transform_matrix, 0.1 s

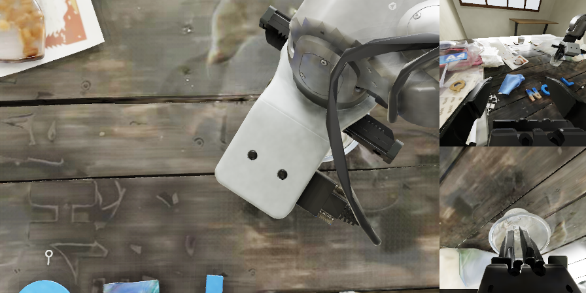R 315 -58 23, 0 1 -100, 58 82 1, 9. L 164 277 146, 89 -38 -25, -37 -92 8, 82. Camera 135 6 704, 23 0 -97, -1 -100 -1
right matrix: -0.816 0.578 -0.001 0.315 0.578 0.816 0.008 -0.058 0.005 0.006 -1.000 0.023; gripper: 0.009
left matrix: 0.256 -0.373 0.892 0.164 -0.022 -0.925 -0.380 0.277 0.966 0.077 -0.245 0.146; gripper: 0.082

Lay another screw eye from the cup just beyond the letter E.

right matrix: -0.820 0.572 -0.006 0.313 0.572 0.820 -0.004 -0.058 0.002 -0.006 -1.000 0.018; gripper: 0.008
left matrix: 0.256 -0.373 0.892 0.164 -0.023 -0.925 -0.380 0.277 0.966 0.077 -0.245 0.146
